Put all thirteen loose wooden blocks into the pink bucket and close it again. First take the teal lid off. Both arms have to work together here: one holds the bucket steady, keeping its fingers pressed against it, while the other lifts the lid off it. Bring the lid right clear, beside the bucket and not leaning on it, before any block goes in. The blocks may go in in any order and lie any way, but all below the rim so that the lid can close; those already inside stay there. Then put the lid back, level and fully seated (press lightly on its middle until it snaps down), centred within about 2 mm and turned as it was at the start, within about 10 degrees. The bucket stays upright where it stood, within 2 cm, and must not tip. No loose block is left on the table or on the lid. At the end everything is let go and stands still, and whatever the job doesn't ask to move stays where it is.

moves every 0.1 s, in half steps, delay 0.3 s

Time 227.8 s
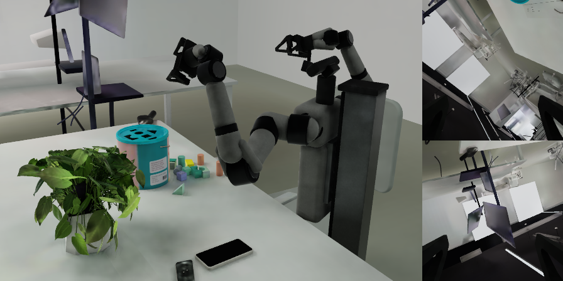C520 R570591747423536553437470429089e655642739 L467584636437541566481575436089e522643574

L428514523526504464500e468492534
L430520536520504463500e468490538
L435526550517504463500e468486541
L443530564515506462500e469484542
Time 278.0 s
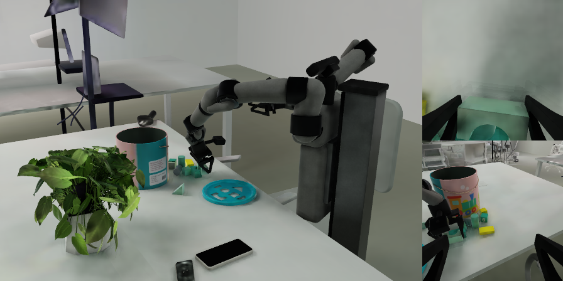C520 R541651759401515496496501600088e647589733 L495705724526593525540514409062e517607648

L443382507511452509490
L444384508513446511490
L444396508513442511490
L443404510513442511490e521464477
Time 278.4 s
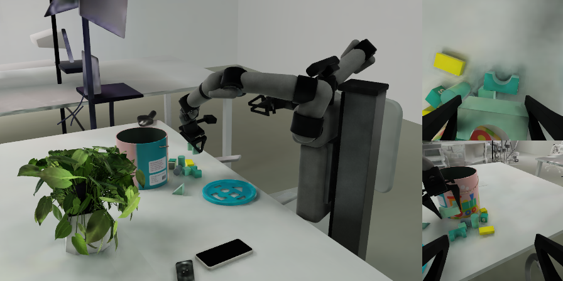C520 R541651759401515496496501600088e647589733 L484682723518593533555518418062e520595641

L434424504513440511490e511480487
L426442497511436509490
L414464491509438509490
L405470495510442510490
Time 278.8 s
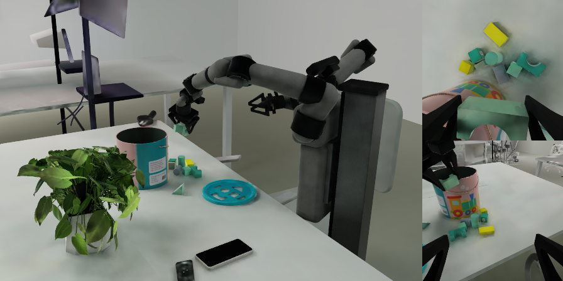C520 R541651759401515496496501600088e647589733 L473665724498591542579527445062e524587637

L403502496509448509490
L400530491505452506490
L403564489502470503490
L409584494503486500490
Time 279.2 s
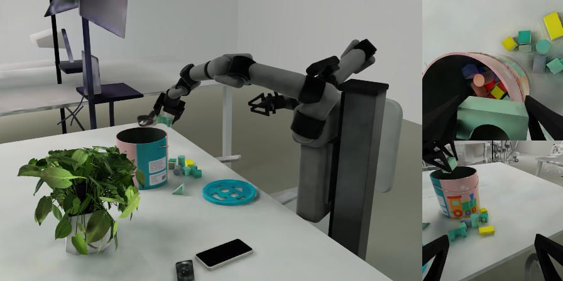C520 R541651759401515496496501600088e647589733 L452655722469586541592538491062e524589641

L434606491
L462618488
L487606492
L500590493
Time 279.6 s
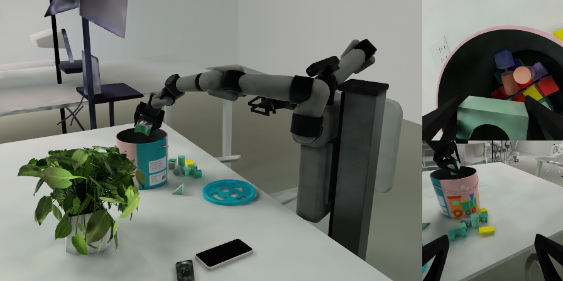C520 R541651759401515496496501600088e647589733 L430665718456583535590543511062e520602651

L491558494
L479536495501498502490
L487518499501498502514e499518508
L507512510502502499512e496504498
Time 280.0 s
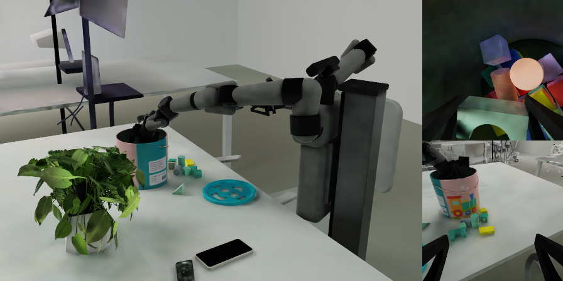C520 R541651759401515496496501600088e647589733 L427685716459584536591540510062e517613654

L500496497502500499509
L485480483500496503500
L491462487
L501448494502498503500
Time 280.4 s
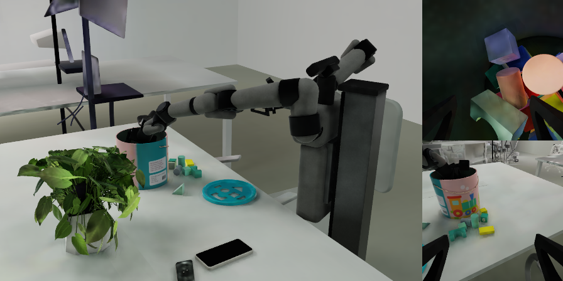C520 R541651759401515496496501600088e647589733 L424688715458583536590541511072e516617656

L508438504
L506434505
L514426505
L526424508
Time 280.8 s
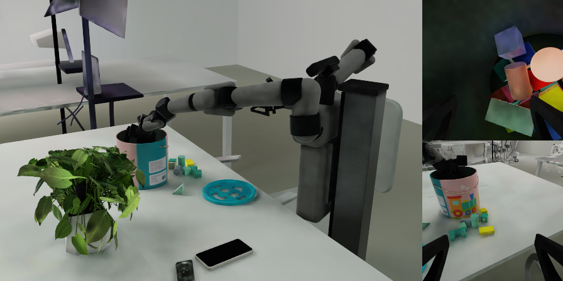C520 R541651759401515496496501600088e647589733 L424682714456583535590542512072e516613653

L531434505
L530442498
L530456490
L529460489
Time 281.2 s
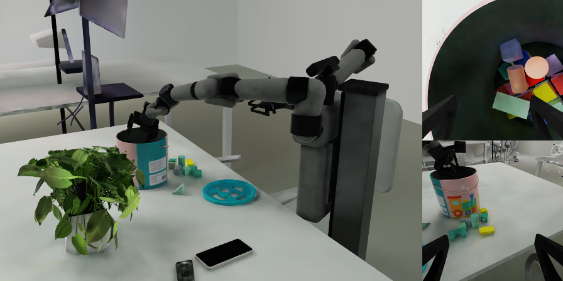C520 R541651759401515496496501600088e647589733 L427671715456583535590542513072e517605650

L532466489
L536468488
L541480492
L544486495500500497500
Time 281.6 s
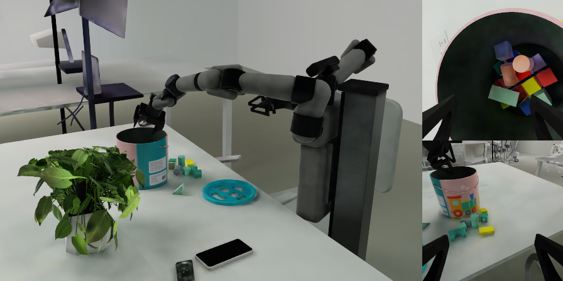C520 R541651759401515496496501600088e647589733 L433662714456583536590542513072e519597644

L528492497
L508494497
L499496496
hold
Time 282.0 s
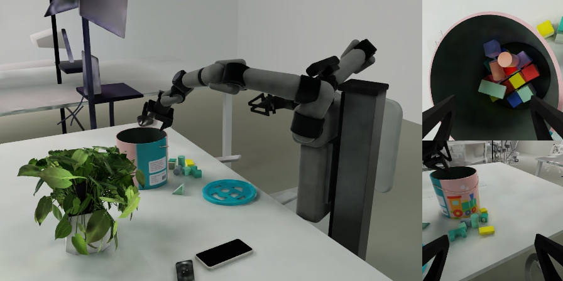C520 R541651759401515496496501600088e647589733 L442659713457583536590541512072e521592639

hold
hold
hold
hold
hold
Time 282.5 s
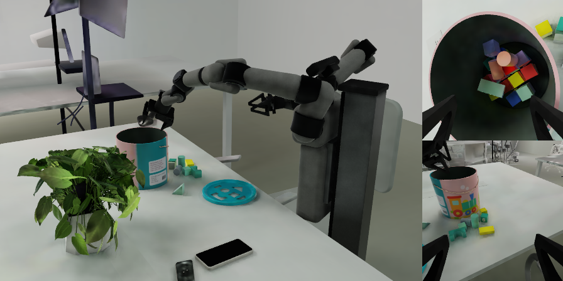C520 R541651759401515496496501600088e647589733 L442658713457583536590541513072e521591638

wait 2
L529492489503500500500
L557482476506500501500
L589498470512502496500
L601516466517502493500
L606554469520502483487
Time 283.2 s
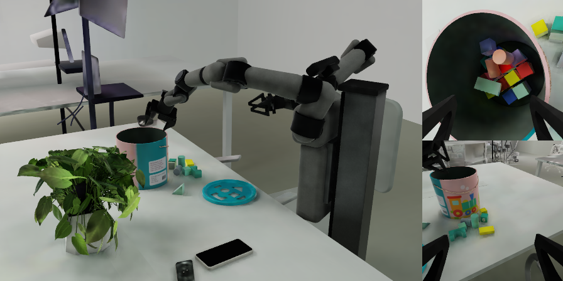C520 R541651759401515496496501600088e647589733 L447658712457583537590541513072e522589634

L598572475524500478487
L590584481525492477493
L587600481523486474500
L583606492522482472500
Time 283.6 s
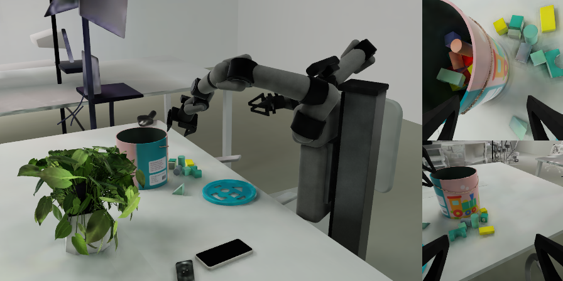C520 R541651759401515496496501600088e647589733 L466663707463581545593534515066e524584621

L580602504519480471500
L560596525512484476500
L541590542510488483500
L515568548507494490500e477540564
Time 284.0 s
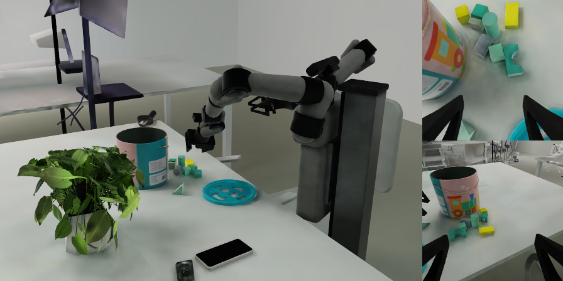C520 R541651759401515496496501600088e647589733 L486682704472577557595512529059e519592614

L489544543505496496500e491522559
L487516529
L499502518
L504502509
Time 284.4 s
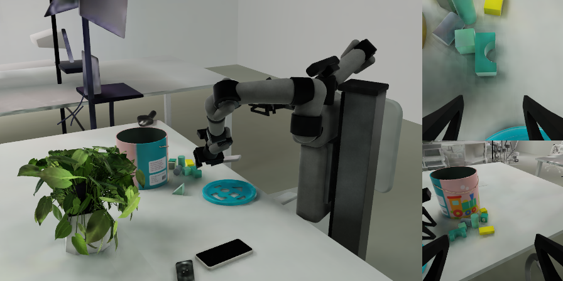C520 R541651759401515496496501600088e647589733 L492699709476577558593501538059e513602621

L503502508
L503502508
L503502508
L502500506
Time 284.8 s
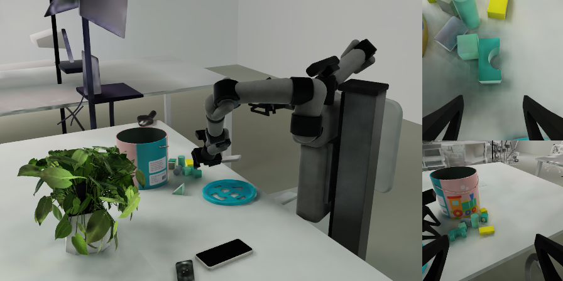C520 R541651759401515496496501600088e647589733 L491700711474577559593502538059e513603625

L500498503
hold
hold
hold
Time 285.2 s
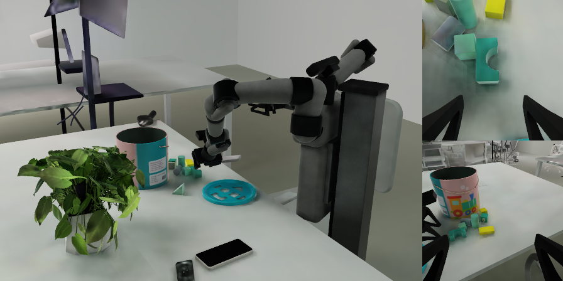C520 R541651759401515496496501600088e647589733 L491700712475577559593501537059e512603625

L492520513500496497500
L486540525500492497500
L489552533
L495552534e500530557
L486536525e507516550
L486522518498500504500
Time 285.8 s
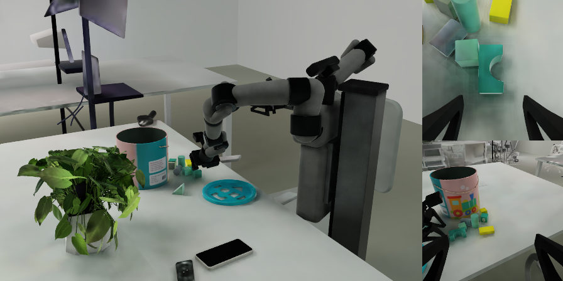C520 R541651759401515496496501600088e647589733 L489703715475576560592499540059e511606628

L488508511
L497508502
L503506500500500500460
L499502498500500500460e509488516
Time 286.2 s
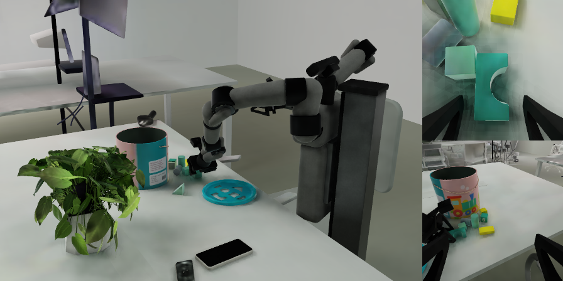C520 R541651759401515496496501600088e647589733 L486711720474576559591500541059e511611636

L499500498498500501472e509486513
L500498497497502502489
L499500496498500501489
L500500497498500501489
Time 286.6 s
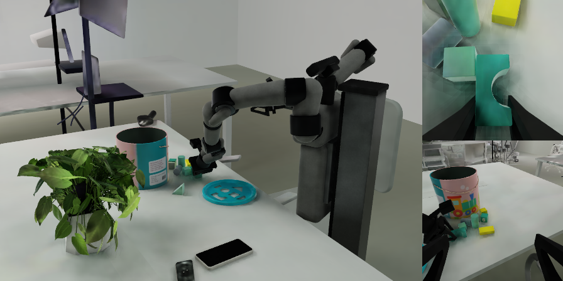C520 R541651759401515496496501600088e647589733 L486712721473576559591499542029e512611638

L498500497
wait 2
L498484494
L497468492501498502490
L500444490
L503432488
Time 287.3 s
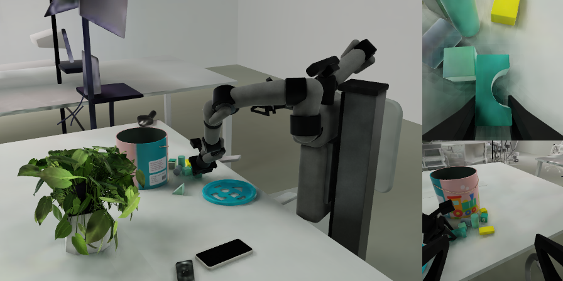C520 R541651759401515496496501600088e647589733 L485711720473576559591500541029e512610638

L485402486502504503490
L466378488504510502490
L449364495511528505490
L447364499516546508490
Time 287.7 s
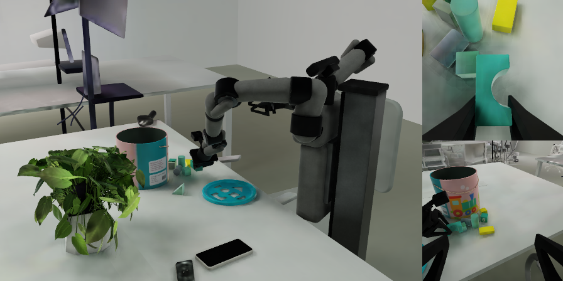C520 R541651759401515496496501600088e647589733 L486701718473577558591501541029e515602634

L442374495510548517490
L428370496504540526490
L411392503491520529490
L391412507481502529490
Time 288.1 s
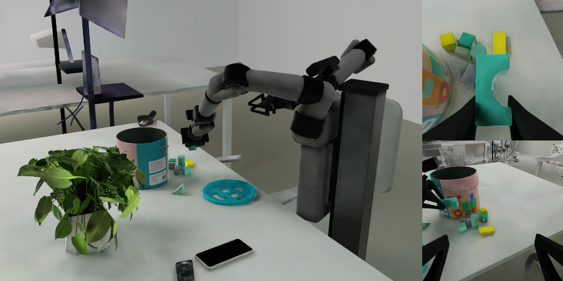C520 R541651759401515496496501600088e647589733 L479677717486572568598502518029e520590625

L385460509475482520490
L387498508475468510490e481536579
L394544511478466501490e469566590
L396576507480468497490
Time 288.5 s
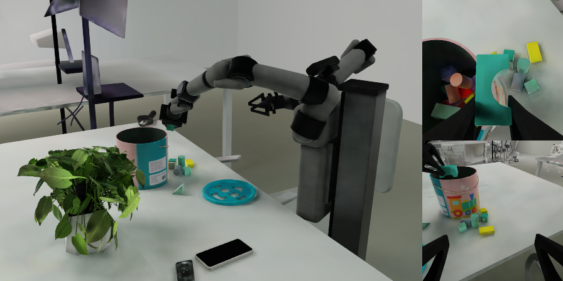C520 R541651759401515496496501600088e647589733 L460659715480573565598520507029e524585626

L419606505486482495490
L448618513495498494490
L475612510500504493490
L488598504
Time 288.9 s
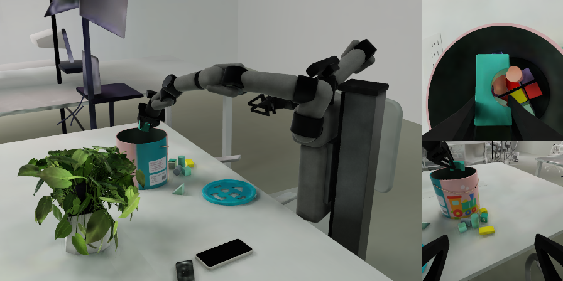C520 R541651759401515496496501600088e647589733 L432662715460580544591530528029e520598645

L489566498502500499490
L486544498
L493524500500500500514
L500512503502502499512
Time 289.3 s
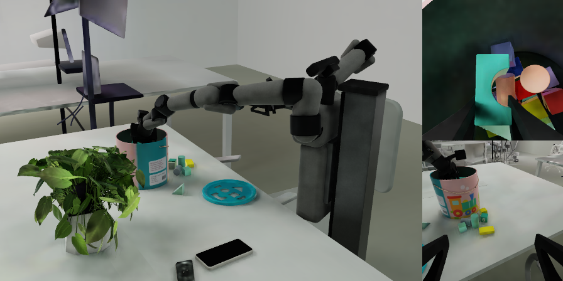C520 R541651759401515496496501600088e647589733 L426682716462582543592528528029e517613655

L498496497502500499509
L487484485501498502500
L489472485
L494460492
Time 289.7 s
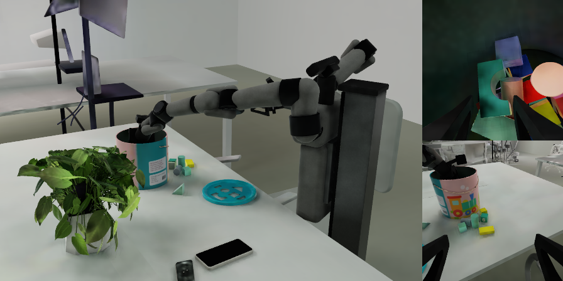C520 R541651759401515496496501600088e647589733 L424686715460581543591529529039e517617656

L506454501
L511454502e497462475
L514456499
L510454497
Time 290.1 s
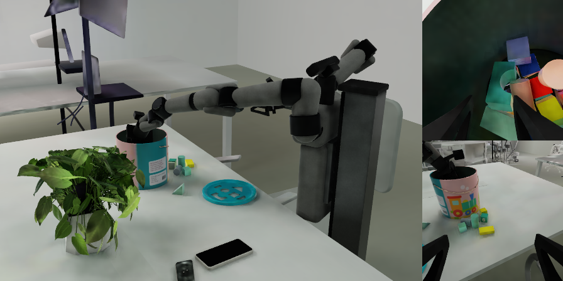C520 R541651759401515496496501600088e647589733 L422680713459581543591530530039e517614654

L514454492
L520454490
L536444481501498502515
L547434473501498502515
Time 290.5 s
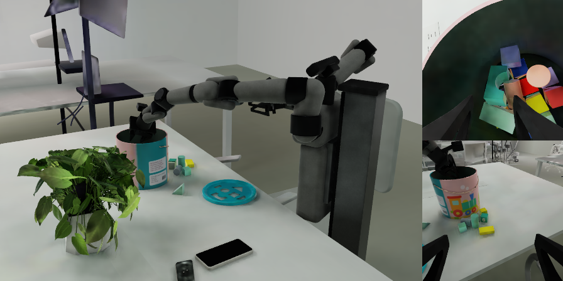C520 R541651759401515496496501600088e647589733 L426672714460581543591529530039e517606650

L558444470500498500508
L560456471500500500500
L539480482
L509492491
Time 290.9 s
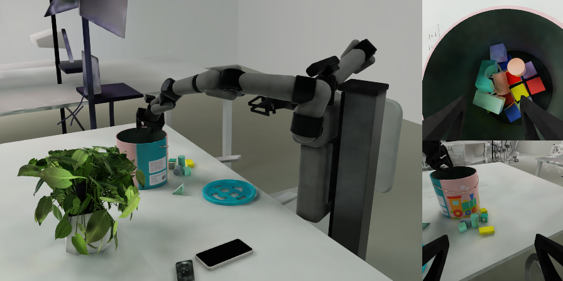C520 R541651759401515496496501600088e647589733 L435663712460581544591529530053e519596641

L496498495
L496500495
L496500495
L496500495
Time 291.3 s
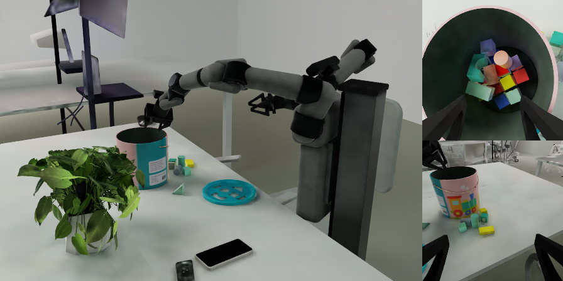C520 R541651759401515496496501600088e647589733 L443659710462581544592528528053e521590634

L496500495
L498500497
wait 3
L532492516499502496500
L562484534498506494500
L607490555491518484500
L638508567484526472500
